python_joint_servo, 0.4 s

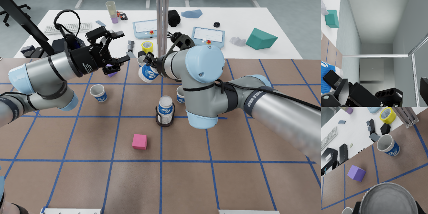R joints 109 -78 102 -163 -81 45, 619 27 319, 63 39 -67, -15 -79 -60, 62. L joints -77 -110 -108 39 17 -91, 606 115 428, 51 -86 0, 0 0 100, 88. Camera 201 0 734, 49 0 -87, 1 -100 0
right.servo_j([1.905, -1.356, 1.785, -2.852, -1.411, 0.789])
right.gripper.move(0.062)
left.servo_j([-1.344, -1.911, -1.891, 0.687, 0.298, -1.590])
left.gripper.move(0.088)

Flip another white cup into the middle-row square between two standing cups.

right.servo_j([1.722, -1.225, 1.775, -3.433, -0.884, 1.278])
